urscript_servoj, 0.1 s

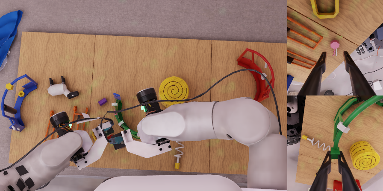R joints -95 -10 114 -2 78 16 58, 220 -1 133, -2 2 -100, 96 29 -1, 11. L joints -33 51 -64 -13 -45 -9 76, 189 183 54, -4 6 -100, -89 -46 1, 28. Camera 141 26 1058, 18 0 -98, -3 -100 0
servoj([-1.6657, -0.1771, 1.9956, -0.0362, 1.3639, 0.2755, 1.0099]) # right
rq_move(188) # right
servoj([-0.5834, 0.8897, -1.1138, -0.2229, -0.7777, -0.1634, 1.3284]) # left
rq_move(86) # left

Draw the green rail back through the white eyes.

servoj([-1.6779, -0.2002, 2.0128, -0.0520, 1.3085, 0.3565, 0.9783]) # right
rq_move(255) # right
rq_move(93) # left
